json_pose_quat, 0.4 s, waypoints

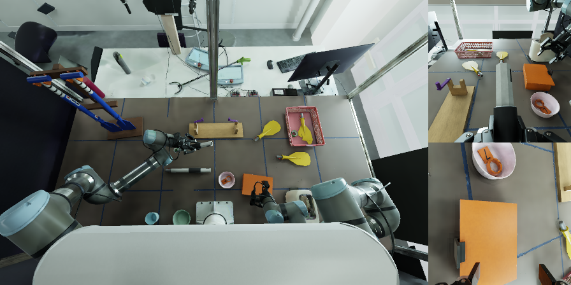R 208 -312 142, 51 -8 -85, 84 -14 52, 86. L 470 101 257, -2 -82 -57, -100 2 0, 37. Camera 152 -4 1276, 32 0 -95, -2 -100 -1
{"right": {"position": [0.208, -0.312, 0.142], "rotation": [0.203, 0.735, 0.622, 0.179], "gripper": 0.086}, "left": {"position": [0.470, 0.101, 0.257], "rotation": [0.334, 0.621, -0.630, 0.325], "gripper": 0.037}}

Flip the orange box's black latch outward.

{"right": {"position": [0.206, -0.306, 0.089], "rotation": [0.204, 0.731, 0.627, 0.176]}, "left": {"gripper": 0.000}}
